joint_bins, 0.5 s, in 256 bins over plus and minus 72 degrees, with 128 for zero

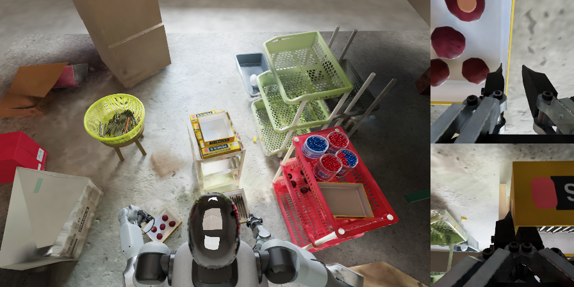R joints -82 32 -10 121 -129 10 -39, 310 -213 230, 68 12 -72, -18 98 -1, 2. L joints 66 -68 -49 -77 -139 -20 -68, 340 413 85, 23 -21 -95, 66 75 0, 19. Camera -87 2 1666, 53 -1 -85, -2 -100 0

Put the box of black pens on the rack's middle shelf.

140 144 128 149 136 155 99 1 128 128 128 128 128 128 128 50
